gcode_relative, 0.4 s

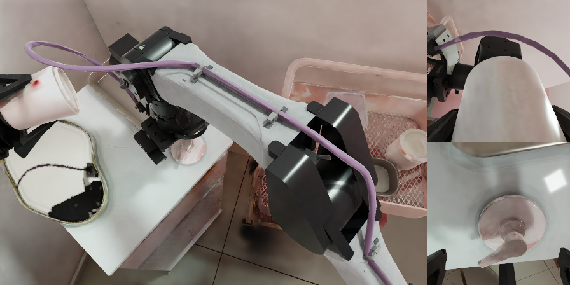R 322 36 58, -1 -2 -100, 67 -74 0, 89. L 306 222 233, 47 -88 -1, 22 11 97, 69. Camera 83 -38 607, 40 1 -92, 2 -100 -1

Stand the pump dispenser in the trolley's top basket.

T1 G91 G1 X2.2 Y-6.0 Z-6.0 A0.0 B0.0 C0.0 S89.6
T2 G91 G1 X0.0 Y0.0 Z0.0 A0.0 B0.0 C0.0 S52.0
